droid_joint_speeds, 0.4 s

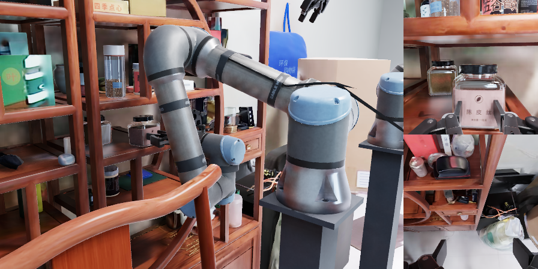R joints -73 -53 -113 -77 81 16, 374 -375 415, 49 -2 -87, -3 -100 1, 88. L joints -78 -159 -129 108 81 0, 567 250 40, 100 6 0, 6 -100 -1, 47. Camera -292 985 311, 65 -73 -23, -75 -67 0

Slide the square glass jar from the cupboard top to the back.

[0.00, 0.00, 0.00, 0.00, 0.00, 0.00, 0.00, 0.00, 0.06, 0.26, -0.32, -0.08, 0.00, 0.47]
